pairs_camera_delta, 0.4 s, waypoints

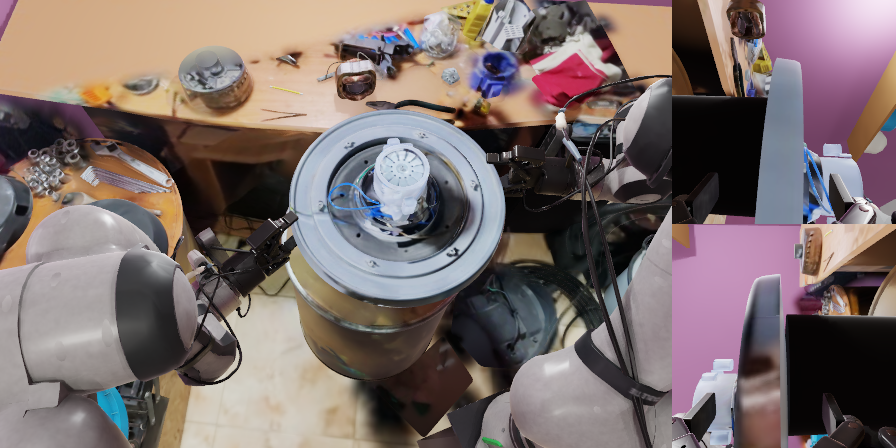R 295 -109 976, -99 -8 8, 4 44 90, 89. L -72 1 934, 72 -63 28, -4 -45 -89, 89. Camera 998, 0 -43 -90

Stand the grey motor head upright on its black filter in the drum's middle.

R: position x=+47 y=-8 z=+3 rotation rx=+0.0 ry=-0.1 rz=+0.0 grip=-1 | L: position x=-40 y=+23 z=-10 rotation rx=+0.2 ry=-0.3 rz=+0.3 grip=+1
